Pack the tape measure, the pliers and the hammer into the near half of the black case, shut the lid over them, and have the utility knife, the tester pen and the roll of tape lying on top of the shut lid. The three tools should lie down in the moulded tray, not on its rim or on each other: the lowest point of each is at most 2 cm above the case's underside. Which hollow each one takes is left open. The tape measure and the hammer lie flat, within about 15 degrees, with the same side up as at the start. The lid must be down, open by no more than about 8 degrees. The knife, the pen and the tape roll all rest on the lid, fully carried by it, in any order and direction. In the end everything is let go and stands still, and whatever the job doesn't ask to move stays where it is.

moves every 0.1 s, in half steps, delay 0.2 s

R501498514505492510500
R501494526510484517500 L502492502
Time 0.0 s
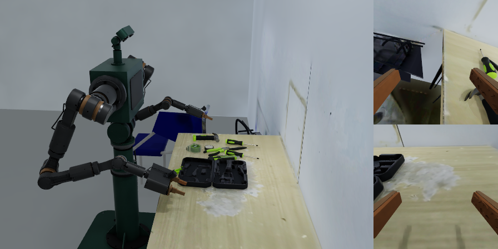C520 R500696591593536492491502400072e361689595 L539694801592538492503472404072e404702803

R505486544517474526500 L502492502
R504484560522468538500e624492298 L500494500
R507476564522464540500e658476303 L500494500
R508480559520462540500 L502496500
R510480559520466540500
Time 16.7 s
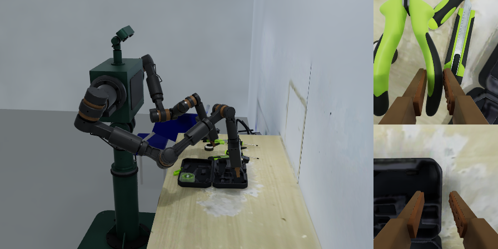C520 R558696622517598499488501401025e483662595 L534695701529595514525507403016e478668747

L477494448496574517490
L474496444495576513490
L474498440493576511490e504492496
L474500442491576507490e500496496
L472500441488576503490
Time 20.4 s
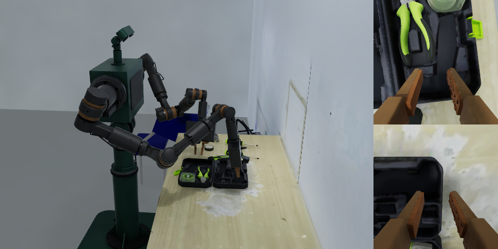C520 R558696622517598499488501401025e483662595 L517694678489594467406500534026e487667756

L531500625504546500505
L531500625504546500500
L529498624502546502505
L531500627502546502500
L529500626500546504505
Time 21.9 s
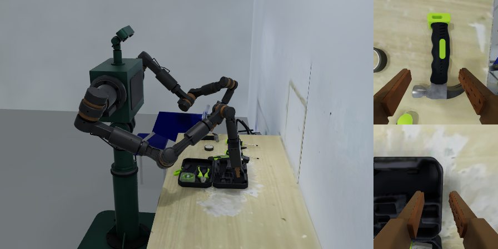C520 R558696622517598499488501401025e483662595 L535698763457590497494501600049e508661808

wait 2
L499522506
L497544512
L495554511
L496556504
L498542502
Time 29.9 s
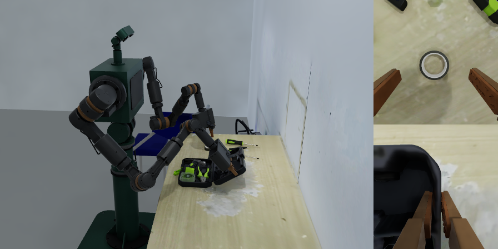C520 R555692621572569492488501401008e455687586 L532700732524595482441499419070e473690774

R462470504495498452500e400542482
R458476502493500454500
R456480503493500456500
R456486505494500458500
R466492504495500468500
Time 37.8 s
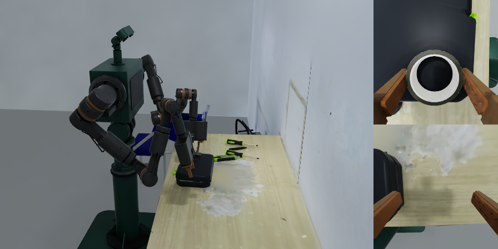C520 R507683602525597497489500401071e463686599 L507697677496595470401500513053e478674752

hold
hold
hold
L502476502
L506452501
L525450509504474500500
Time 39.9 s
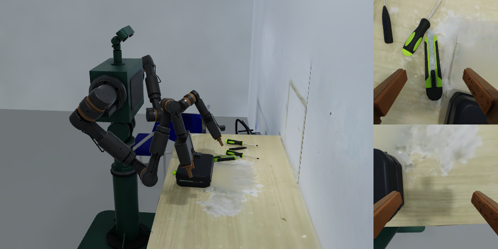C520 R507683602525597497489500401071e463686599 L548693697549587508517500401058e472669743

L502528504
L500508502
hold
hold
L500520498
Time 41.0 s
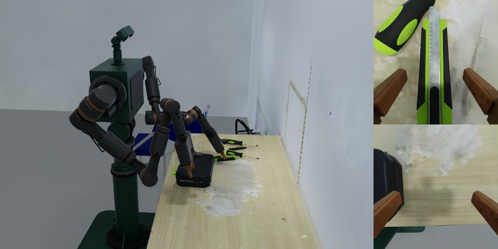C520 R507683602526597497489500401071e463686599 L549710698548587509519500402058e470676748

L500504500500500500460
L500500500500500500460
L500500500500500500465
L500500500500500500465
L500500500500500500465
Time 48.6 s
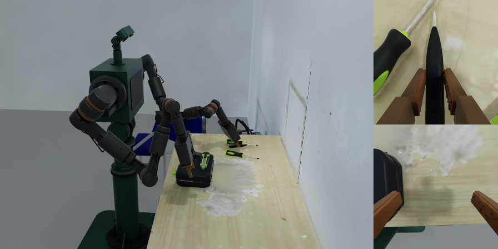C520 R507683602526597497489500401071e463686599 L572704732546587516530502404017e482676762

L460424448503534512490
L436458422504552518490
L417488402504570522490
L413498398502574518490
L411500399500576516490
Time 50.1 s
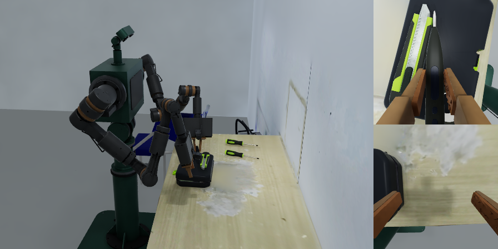C520 R507683602526597497489500401071e463686599 L510688659497588453400498504017e477669747

L482542484496510498490
L496536498
L500518500502500500514
L500504500502500500509e487500491
Le487502491
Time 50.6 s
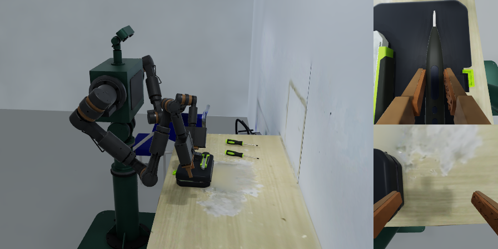C520 R507683602526597497489500401071e463686599 L505696654493587450401500514021e473672747

hold
hold
hold
L500478502
L501458506
L509442529
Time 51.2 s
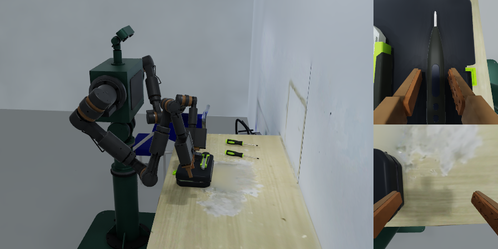C520 R507683602526597497489500401071e463686599 L505696655493587452401500514027e473672746

L515432551
L526452580498498500514
L533474603498498500514
L536492613500500500517
L536496611500500500510
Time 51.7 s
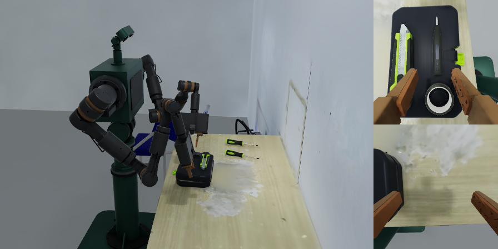C520 R507683602526597497489500401071e463686599 L509682672493587451401499514041e477672750

L538500615500498500513
L536502617500498498510
L533502605500498500512
L530500595500500500508
L523498570500500498506
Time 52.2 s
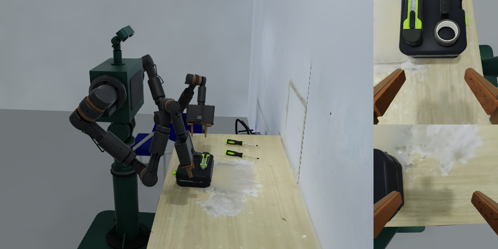C520 R507683602526597497489500401071e463686599 L518682702492587451401499514066e481678763

L515500547
L506502523
L503502506
hold
hold
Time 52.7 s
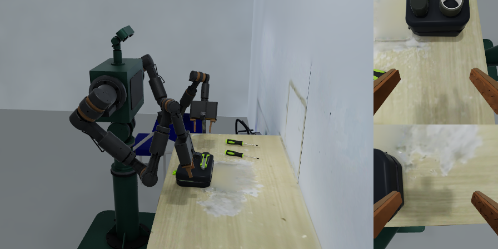C520 R507683602526597497489500401071e463686599 L522682713493587451401499514072e483680769

hold
hold
hold
hold
hold
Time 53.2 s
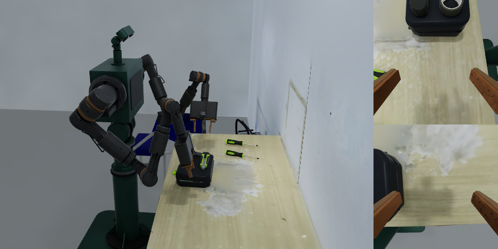C520 R507683602526597497489500401071e463686599 L522682713493587451401499514072e483680769

hold
hold
hold
hold
hold
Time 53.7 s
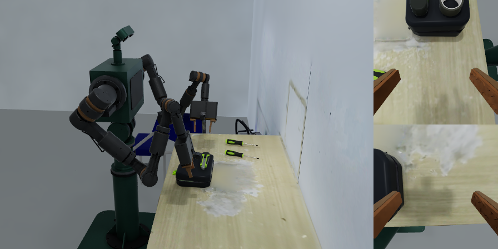C520 R507683602526597497489500401071e463686599 L522682713493587451401499514072e483680769

done
